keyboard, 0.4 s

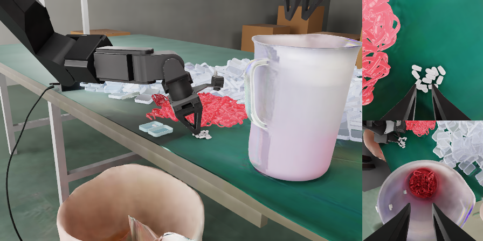R 214 37 704, -8 97 24, 94 0 33, 33. L 36 319 851, 35 93 5, 15 -1 -99, 23. Camera 337, 0 33 94, 100 -1 0

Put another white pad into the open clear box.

L> s3 x15
